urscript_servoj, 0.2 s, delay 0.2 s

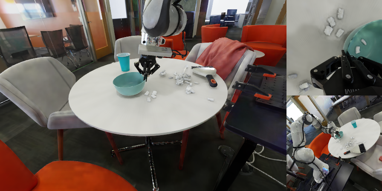R joints 17 41 0 -116 19 165 38, 593 181 65, 11 13 -99, 63 76 17, 4. Camera 175 616 347, 60 -59 -54, -73 -68 -6
servoj([0.2963, 0.7196, 0.0050, -2.0194, 0.3260, 2.8811, 0.6628])
rq_move(244)

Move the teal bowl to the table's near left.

servoj([0.2871, 0.7674, 0.0189, -1.9710, 0.3387, 2.9066, 0.6663])
rq_move(139)
